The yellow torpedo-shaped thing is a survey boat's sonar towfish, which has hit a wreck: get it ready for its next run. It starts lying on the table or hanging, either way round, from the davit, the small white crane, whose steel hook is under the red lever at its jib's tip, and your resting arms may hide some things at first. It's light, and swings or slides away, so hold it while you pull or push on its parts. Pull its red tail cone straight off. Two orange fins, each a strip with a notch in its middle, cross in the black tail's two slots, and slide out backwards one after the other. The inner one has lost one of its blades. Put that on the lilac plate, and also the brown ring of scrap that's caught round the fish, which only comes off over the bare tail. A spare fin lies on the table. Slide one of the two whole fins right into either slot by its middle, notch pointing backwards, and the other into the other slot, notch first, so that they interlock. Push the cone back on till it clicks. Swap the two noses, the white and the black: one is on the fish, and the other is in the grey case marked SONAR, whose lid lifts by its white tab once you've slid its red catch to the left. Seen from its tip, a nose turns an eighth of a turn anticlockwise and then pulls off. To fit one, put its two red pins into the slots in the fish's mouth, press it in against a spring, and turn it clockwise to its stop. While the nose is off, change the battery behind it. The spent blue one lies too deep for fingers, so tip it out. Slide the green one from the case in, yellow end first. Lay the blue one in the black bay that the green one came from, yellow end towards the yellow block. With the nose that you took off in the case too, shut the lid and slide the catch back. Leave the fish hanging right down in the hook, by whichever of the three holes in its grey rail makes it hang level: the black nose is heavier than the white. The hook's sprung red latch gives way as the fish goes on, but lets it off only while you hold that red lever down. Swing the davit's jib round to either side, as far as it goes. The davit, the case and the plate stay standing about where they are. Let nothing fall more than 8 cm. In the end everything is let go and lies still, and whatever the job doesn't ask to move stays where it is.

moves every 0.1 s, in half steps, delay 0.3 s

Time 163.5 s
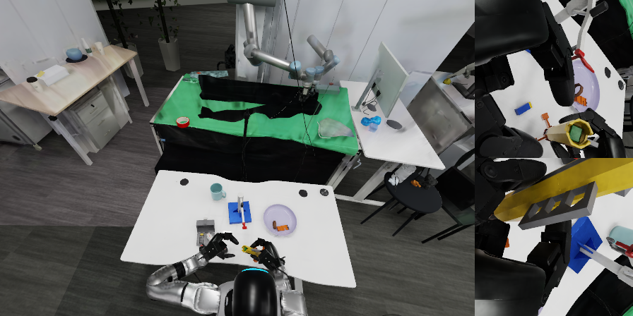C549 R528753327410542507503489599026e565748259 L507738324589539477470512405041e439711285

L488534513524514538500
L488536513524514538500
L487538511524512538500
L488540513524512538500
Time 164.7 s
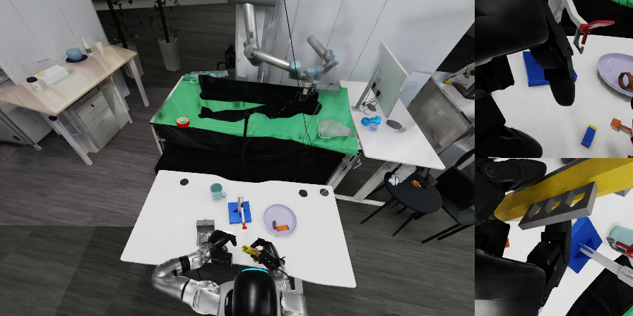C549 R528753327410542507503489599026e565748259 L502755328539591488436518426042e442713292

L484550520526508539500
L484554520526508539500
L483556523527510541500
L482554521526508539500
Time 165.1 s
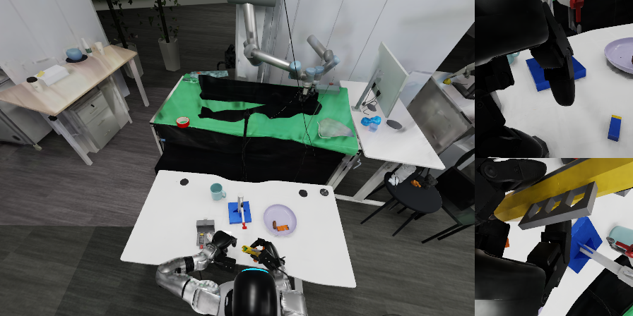C549 R528753327410542507503489599026e565748259 L501764330518598499427513433042e444716295

L484548520523506534500e522534507
L485540518520504527500e518530502
L487530517516504522500
L489524517515504518500
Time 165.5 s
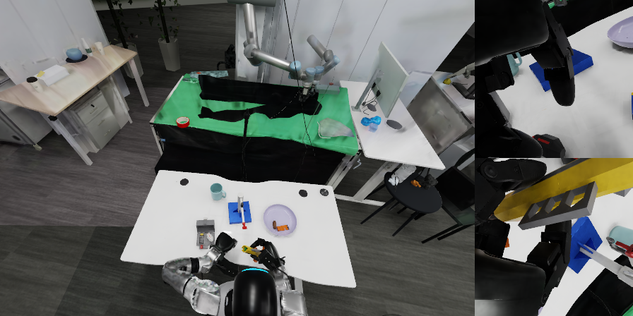C549 R528753327410542507503489599026e565748259 L499773332497599513421506439042e448721298

L493522511512504515500
L493518511511502513500
L495516510510502511500
L495516510510502511500
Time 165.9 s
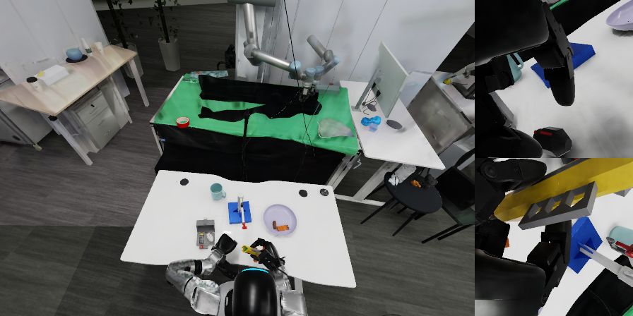C549 R528753327410542507503489599026e565748259 L497779334486597521419501441042e450725299

L495516510508502512500
L496510508507502508500
L498504505504500505500
L498500505
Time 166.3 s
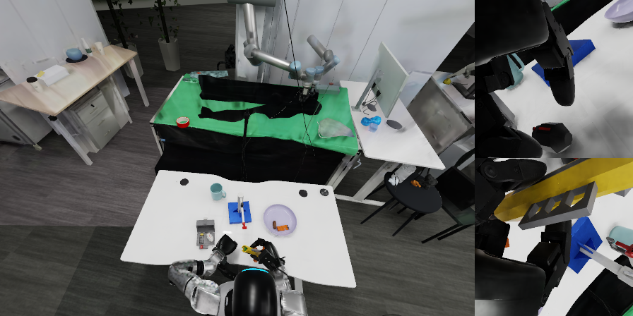C549 R528753327410542507503489599026e565748259 L497782335480594526418498442042e452727299

L499500504
hold
hold
hold
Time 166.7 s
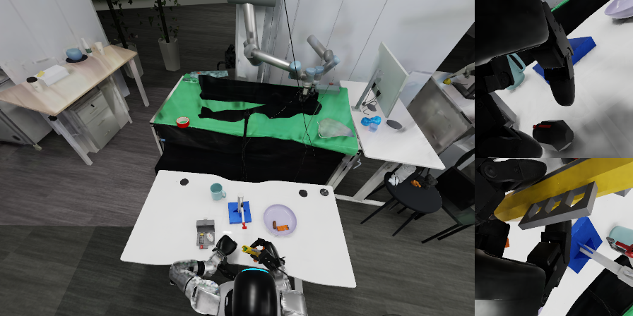C549 R528753327410542507503489599026e565748259 L496783336478594527418497442042e453728300

hold
hold
hold
hold
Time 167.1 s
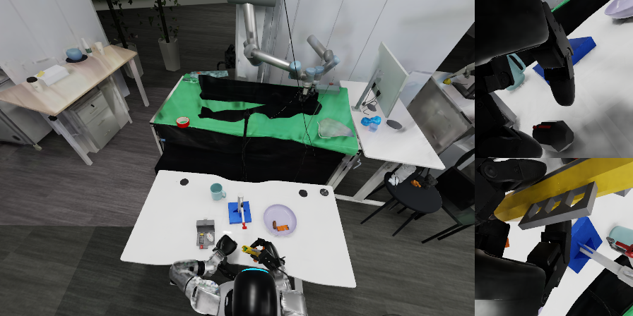C549 R528753327410542507503489599026e565748259 L496783336478593528418497442042e453728300

L495508504499488498500
L487514507501476497500
L487512507501478497500
L486512509499484498500
L490514508499492498500
L493518505497494499500
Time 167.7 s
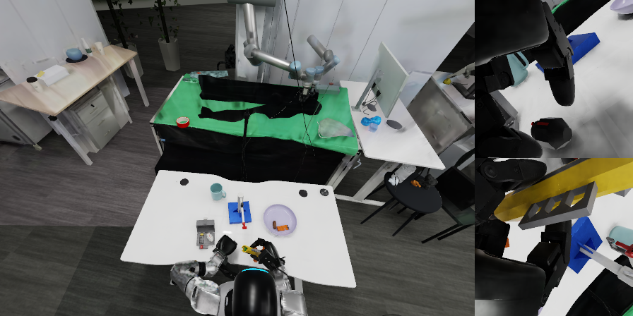C549 R528753327410542507503489599026e565748259 L496784336476593527422498437042e454729299

L492520503
L494514502
L494514502
L496514501
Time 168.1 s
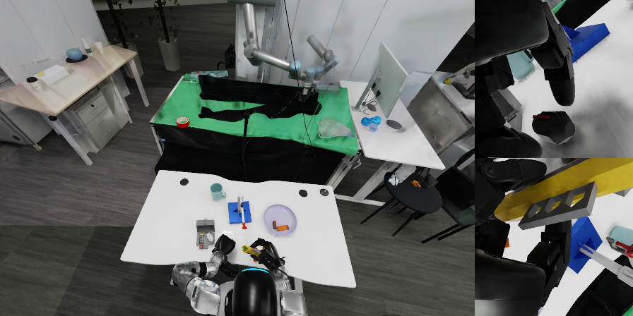C549 R528753327410542507503489599026e565748259 L494786338475593526425498434042e455731299

L498512501499498498460
L498508501499498498460
L497504499499498498467
L499504498497498499477
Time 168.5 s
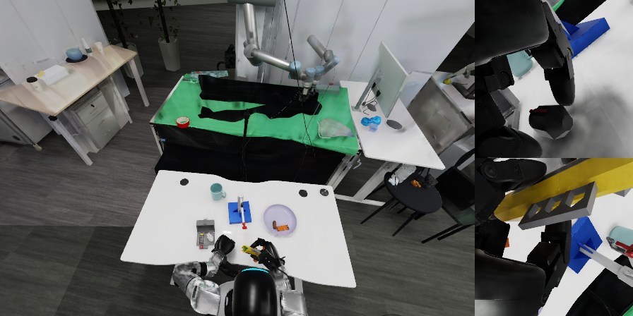C549 R528753327410542507503489599026e565748259 L493788339475593526425498434038e456732299

L499504496497498499477
L499504496497498499477
L499504496
hold
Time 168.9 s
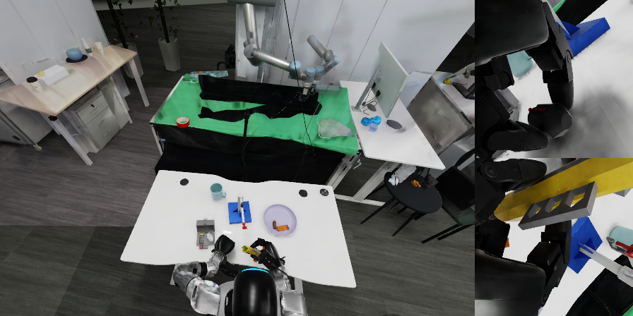C549 R528753327410542507503489599026e565748259 L493789339475593527425499434027e456732299

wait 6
R499504503505498502490 L499482498
R498510507512498504490 L499462498
R499510504510498503490 L498454501495498485490
R503510503 L501454508493496468490
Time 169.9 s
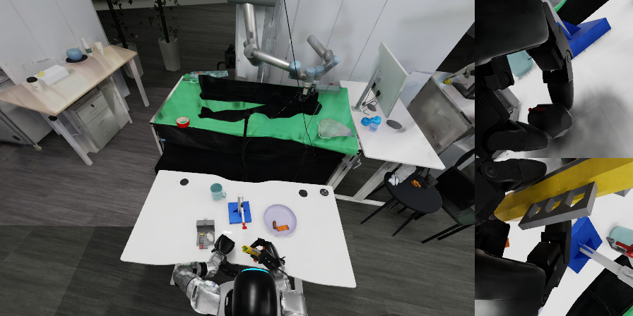C549 R528753327409542507502488599026e565748259 L493789339475593526426498433027e455731298

R503504501 L501458510489494457490
R504504501 L505458509490494453490
R504504501 L507456508490494453490
R504504501 L505454509489492451490
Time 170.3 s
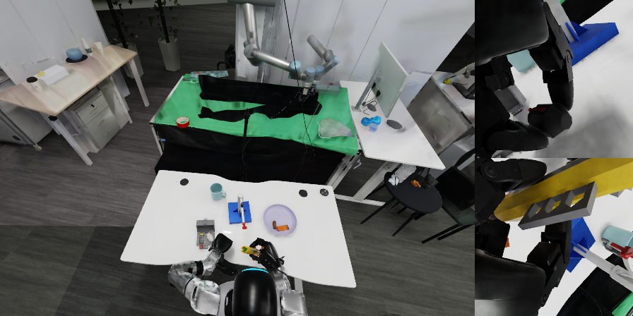C549 R527754327409540507501484599026e565747259 L492784338483597519428501431027e451728297

R503504501 L505452509489492451490
L505450507490492453490
L504448505491492455490
L503448503491492455490
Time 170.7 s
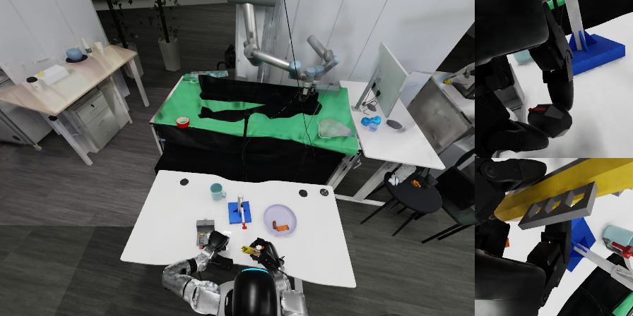C549 R527754327409540508501484599026e565747259 L491778338508599511433513427027e447724294

L503446503490492453490
L503444503490490453490
L503442501490490453490
L504440499489490455490
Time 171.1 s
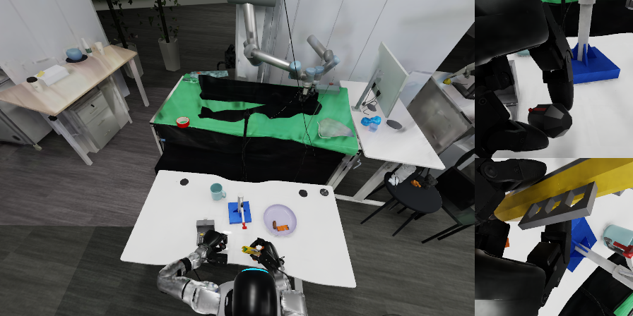C549 R527754327409540508501484599026e565747259 L492771337533594503442523422027e444721291

L506438498489492455490
L507438495489492455490
L512436492488492453490
L511434490488492453490
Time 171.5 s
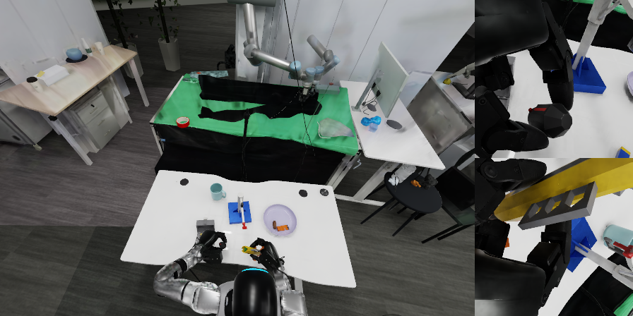C549 R527754327409540508501484599026e565747259 L492764335556583497453529416027e442719289

L514432487488492453490
L514432487488492453490
L517432483488492453490e494496477
L521432482489492455490e494496477
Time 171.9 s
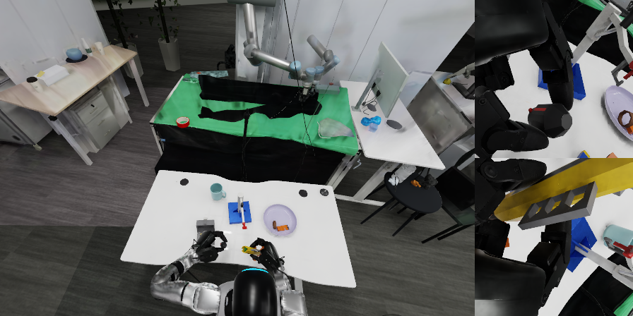C549 R527754327409540508501484599026e565747259 L494755333576565493466531411027e441717286

L525430481491492455490
L531426479491494455490
L534432475489494455490
L539434472489494455490
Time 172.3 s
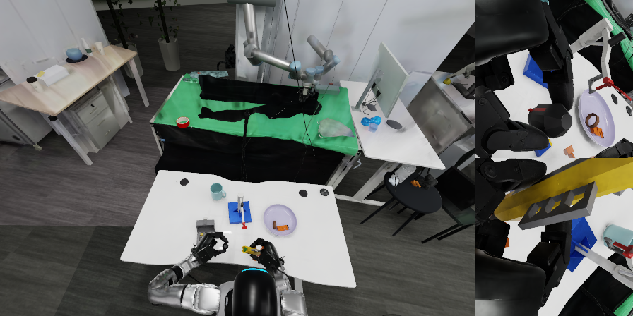C549 R527754327409540508501484599026e565747259 L496746329590542493479529407027e440716282

L547440471489494455490
L551448470489496457490
L540462475491498469490
L536478481493500479490
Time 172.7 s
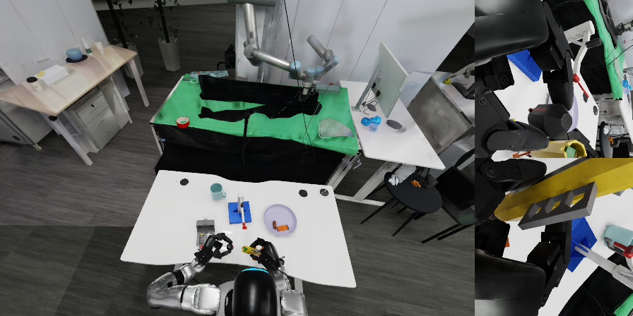C549 R527754327409540508501484599026e565747259 L502736325598517495490526404027e439717280

L535486484495500485490
L535490486495502485490
L531492485499502490490
L525492487501502491490
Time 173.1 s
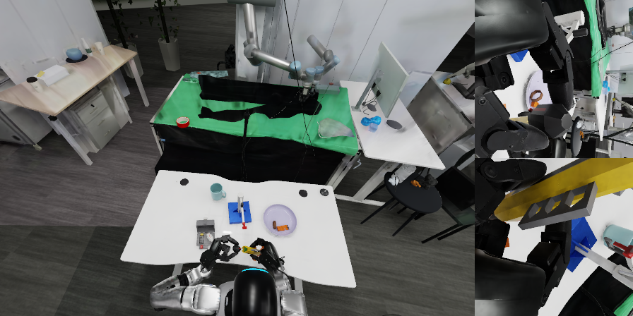C549 R527754327409540508501484599026e565747259 L509730321600498497497521402027e441722279

L523492486502502493490
L521492486502502493490
L521492486500502494490
L519490487502502493490
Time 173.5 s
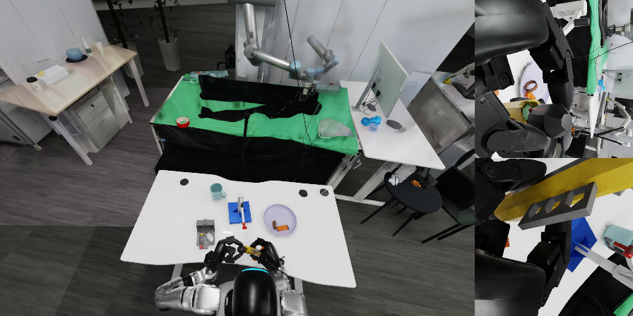C549 R527754327409540508501484599026e565747259 L514730320600491498500519402027e444727279

L515490488
L509492490
L506492492
L504492492
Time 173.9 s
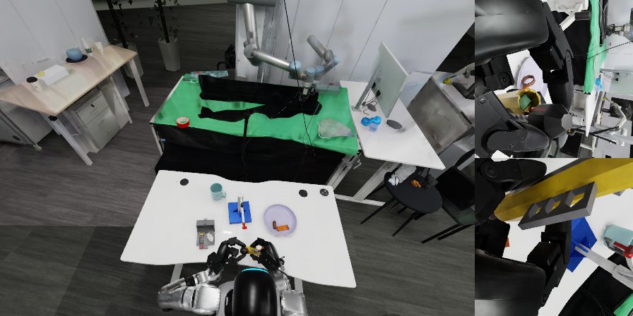C549 R527754327409540508501484599026e565747259 L516729319599487499501517402027e446730279

L504492492
L504492494
L504494494
L503498497
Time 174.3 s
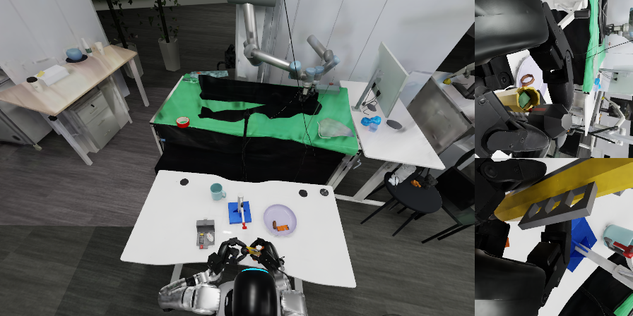C549 R527754327409540508501484599026e565747259 L517729319599487499501518402027e446730279

hold
hold
hold
hold
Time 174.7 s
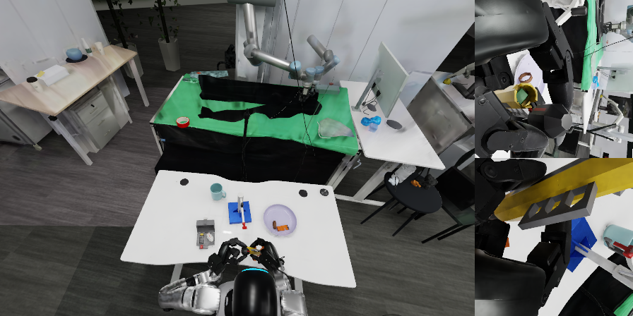C549 R527754327409540508501484599026e565747259 L517729318599487497500519402027e446730279

L490506508
L483512517500502500490
L476516523
L473516526500500500490
L481510519
L488506515
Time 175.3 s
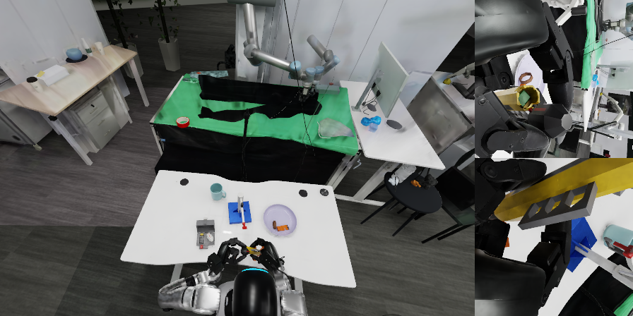C549 R527754327409540508501484599026e565747259 L516730320599487495498520402027e446730280

L497506510
L501510508
L505512509
L505516509
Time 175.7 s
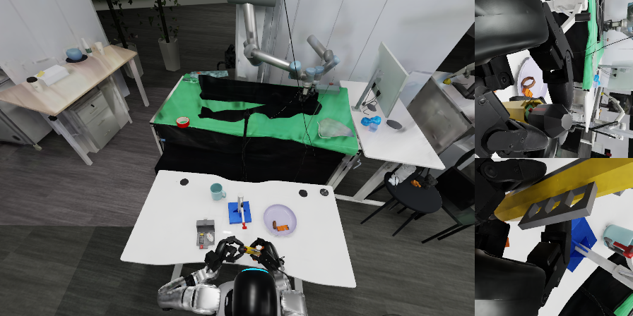C549 R527754327409540508501484599026e565747259 L514732321599488495498520402027e446729280

L504514505
L505514502
L505514502
L508514504
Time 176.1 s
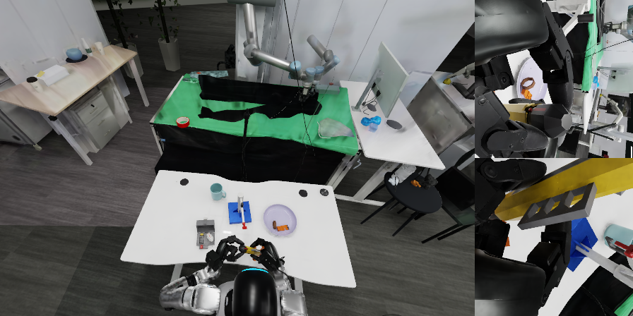C549 R528754328409541508502484599026e565747259 L515734323599486496499519402027e447731280

L503510503
L501508502
L500506500
L500504500
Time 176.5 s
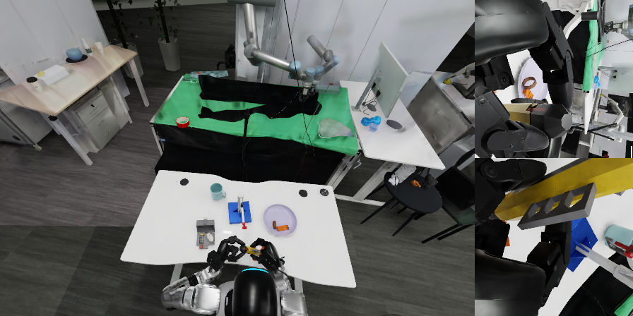C549 R528754328409541508502484599026e565747259 L516735323599486496499520402027e448733280

L500504500
L500504500
L500504500
L500504500
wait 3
R500498500493490498490 L500502500505512502490
R500498500488478496490 L500502500512522504490
R498496501483472495490 L498500501517530505490
R498496501482472498490 L498500501517532505490
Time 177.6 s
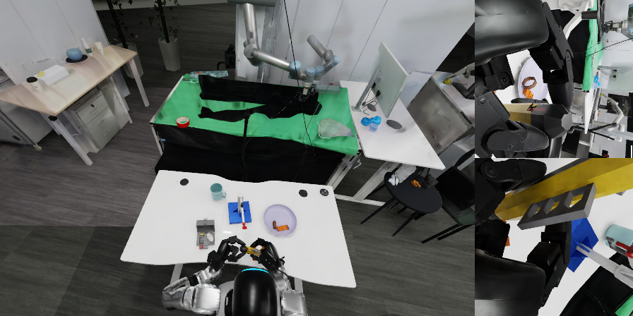C549 R528755327409541506500486599026e566747260 L516736323599487494497521402027e448733281

R498496501480472498490 L498500501517532505490
R500496500480470496490 L498500501516530503490
R498496501480470496490 L496498499514528504490
R499496503480472496490 L496496501514528504490
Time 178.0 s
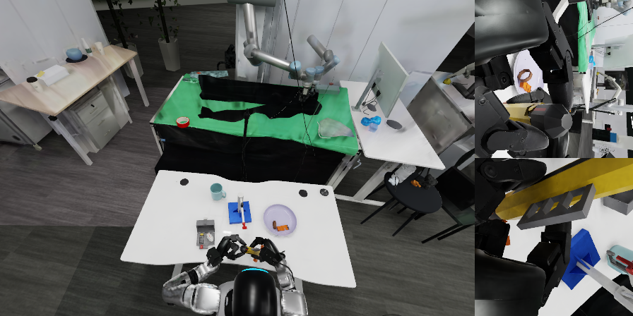C549 R528755328411545489485495599026e569747266 L516736323597492477481530407027e448732285

R499496503487482500490 L496496501510518503490
R501496502494492502490 L498498501504510501490
hold
R501494502 L500494500
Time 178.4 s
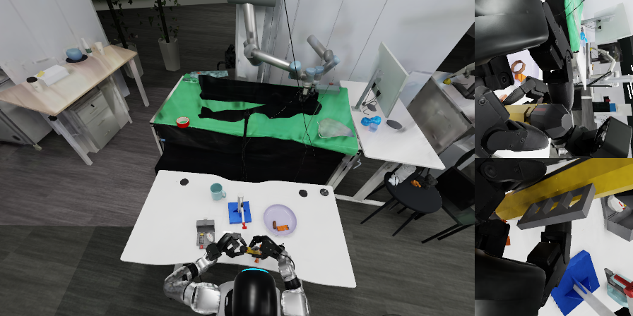C549 R527755328417545468467507594027e573746274 L516736323592498460464538415027e449731289

R501494502 L499494503
R501494502 L499494503
R501494504 L499494503
R501496504 L499496503
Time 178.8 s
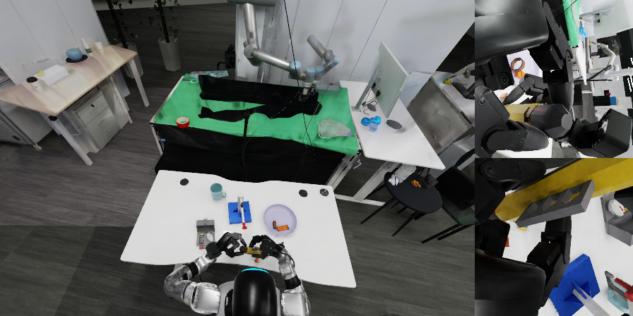C549 R527755328417544466466508594027e573746275 L516736323591499458462538416027e449731289

R501498502
hold
hold
hold
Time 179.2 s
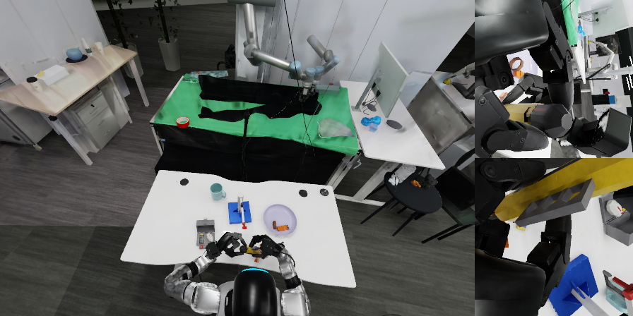C549 R527754328417544466465507594027e573746275 L516736323591499458461539416027e449731289

L501500502499498498525
L500500500499498498525
L498500501500498500521
L498496501502500499513
R503502503 L498496501502500499509
R503502503 L500496500501500497507
